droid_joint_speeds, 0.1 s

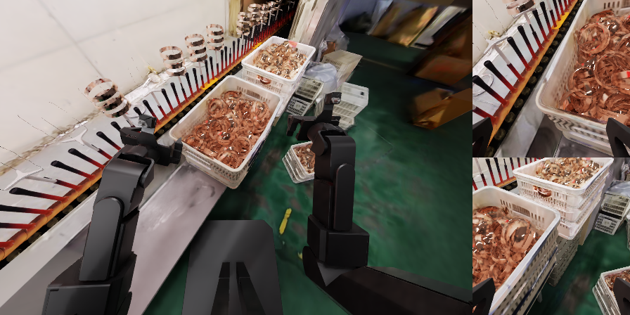R joints -3 5 -2 -120 -5 0 54, 556 -226 412, 94 1 -35, 1 -100 1, 99. L joints -10 -16 -1 130 0 -5 -52, 481 236 397, 92 0 -39, -12 -94 -31, 99. Torso joints 13. Base. Camera 219 23 730, 49 -4 -87, -1 -100 4

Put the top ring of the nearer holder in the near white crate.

[0.00, 0.00, 0.00, 0.00, 0.00, 0.00, 0.00, 0.01, 0.00, 0.00, 0.00, 0.00, 0.00, 0.00, 0.00, 0.01, 0.000, 0.044, -0.017, 0.00]
